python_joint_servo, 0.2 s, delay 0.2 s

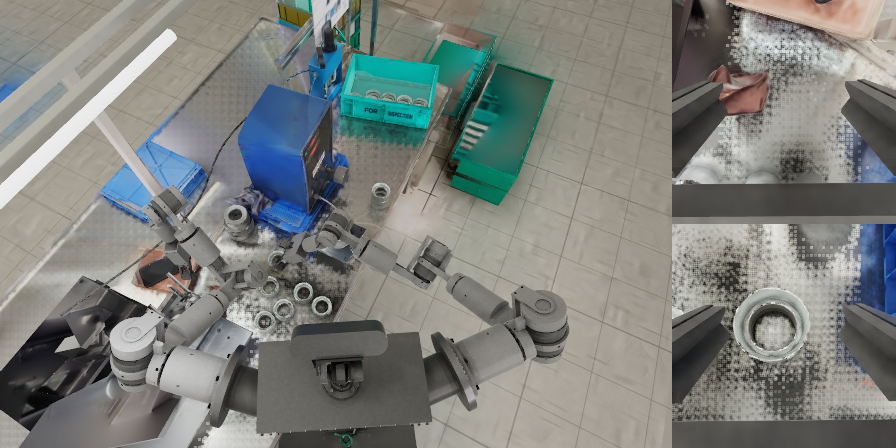R joints 155 -107 -122 -51 33 70 -6, 441 199 74, 26 53 -81, 90 -43 0, 72. L joints 25 107 -132 -103 63 139 -45, 388 476 138, -3 -1 -100, 100 -1 -2, 74. Camera -142 -1 1390, 46 -1 -89, -6 -100 -2
right.servo_j([2.711, -1.860, -2.137, -0.887, 0.576, 1.220, -0.106])
right.gripper.move(0.072)
left.servo_j([0.432, 1.869, -2.303, -1.798, 1.091, 2.433, -0.783])
left.gripper.move(0.074)

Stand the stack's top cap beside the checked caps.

right.servo_j([2.726, -1.840, -2.120, -0.943, 0.584, 1.277, -0.094])
right.gripper.move(0.074)
